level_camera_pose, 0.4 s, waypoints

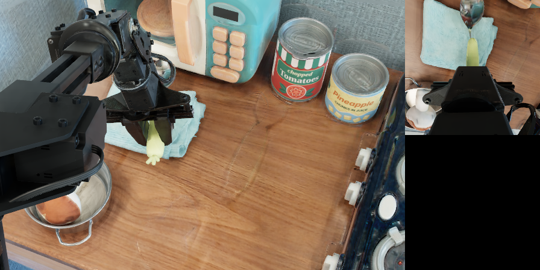R -54 568 396, 17 98 -1, 98 -17 -5, 20. Camera 614, 0 82 57, 100 0 0
R486642349517598499598483495020

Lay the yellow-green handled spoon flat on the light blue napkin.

R483646350517599500598483496000
